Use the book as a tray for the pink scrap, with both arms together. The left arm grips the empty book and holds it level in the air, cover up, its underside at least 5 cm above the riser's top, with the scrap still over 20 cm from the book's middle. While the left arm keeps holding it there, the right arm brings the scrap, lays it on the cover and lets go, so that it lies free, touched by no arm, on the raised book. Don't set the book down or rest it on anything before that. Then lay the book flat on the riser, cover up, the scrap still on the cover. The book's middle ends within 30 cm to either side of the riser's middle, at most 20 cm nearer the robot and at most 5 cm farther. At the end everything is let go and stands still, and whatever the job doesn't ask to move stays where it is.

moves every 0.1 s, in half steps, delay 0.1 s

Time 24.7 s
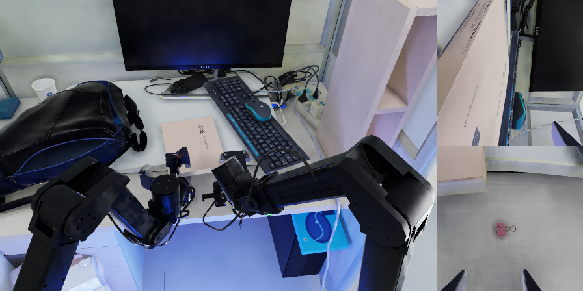C544 R509671384492571570599499512043 L478662405517510598499401510088

hold
hold
L500498500500500498460
L500498500500500498460
L500498500500500500460
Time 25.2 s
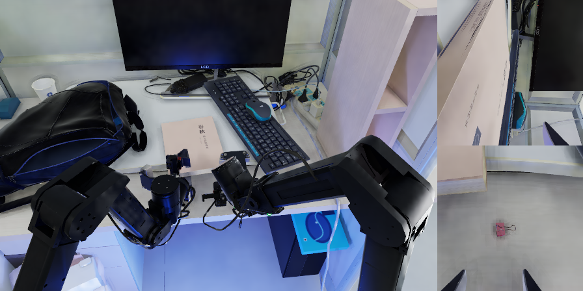C544 R509671384492571570599499512043 L478663405517511598500401512055

L500492502504500498460
L500488502504500498460
L500486502504500496473
L500490502504500498482
L500492502504500498482
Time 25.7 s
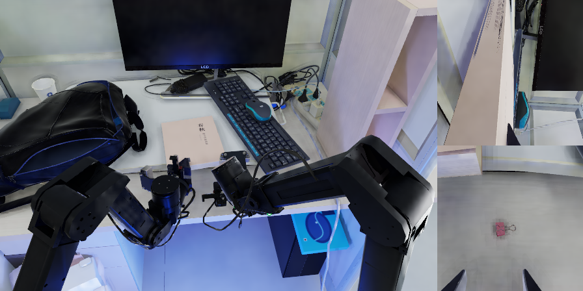C544 R509671384492571570599499512043 L478663404518511598499401512019

L500494502502500500482
R499512512 L498478504504500500490
R497524524 L493460507508500501490
R497530532 L484448514512500501490
R494528536 L478438522514498497490
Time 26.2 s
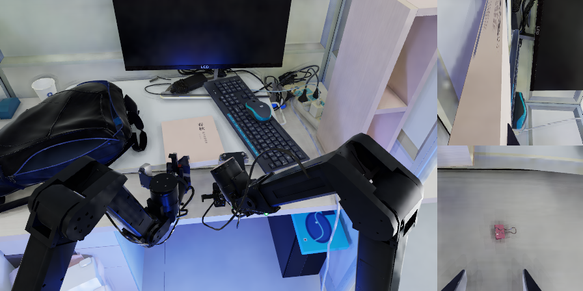C544 R509675387494572569599498511043 L477661405518511598502401511018

R493524531 L473434527519498496490
R493520527 L477436528519500494490
R494516521 L484440522519502494490
R495508513 L493444513517500494490
R495506512 L497444512517500492490
